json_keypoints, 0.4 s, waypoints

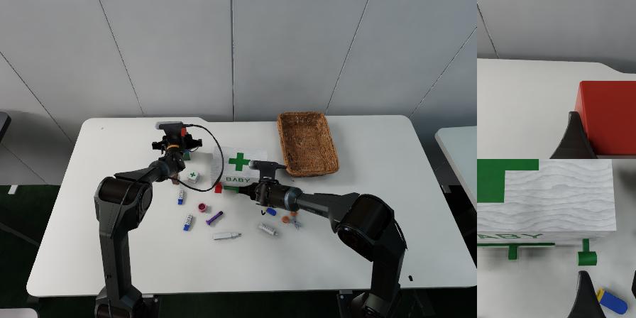R 352 -63 95, 48 -7 -87, -13 -99 1, 37. L 559 231 128, 87 4 -50, 4 -100 0, 49. Camera -89 43 963, 55 -2 -84, -2 -100 1
{"right": {"points": [294.2, -54.9, 200.2, 355.8, -34.7, 95.2, 348.6, -91.5, 95.7]}, "left": {"points": [454.9, 226.2, 187.7, 560.4, 196.6, 128.0, 557.5, 265.4, 128.4]}}

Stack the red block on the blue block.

{"right": {"points": [294.9, -46.8, 192.0, 357.0, -26.8, 87.4, 350.5, -82.4, 87.9]}, "left": {"points": [454.7, 226.3, 187.8, 560.0, 202.0, 128.1, 557.5, 260.1, 128.3]}}
